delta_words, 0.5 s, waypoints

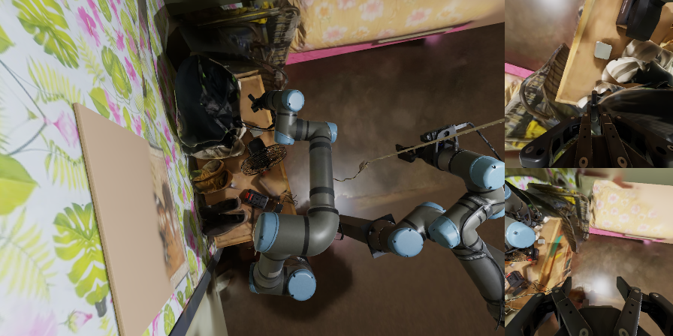R 538 989 191, -17 88 45, 94 0 35, 88. L 19 1246 421, -41 88 26, -75 -16 -64, 15. Camera 1419, 0 99 10, 100 0 0

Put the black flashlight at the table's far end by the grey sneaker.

L left 8 down 108 away 108 tipaway 2 tipleft 2 close 14
